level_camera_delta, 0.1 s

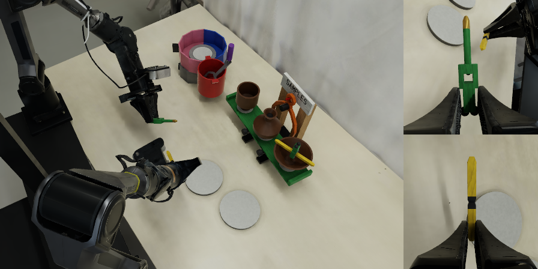R -59 794 422, 19 85 50, 87 -38 32, 7. L -134 749 578, 34 63 -69, -45 -54 -71, 18. Camera 870, 1 82 57, 100 -1 0

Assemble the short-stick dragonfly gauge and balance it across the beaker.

R514477519519509495493 L537474497484493491482
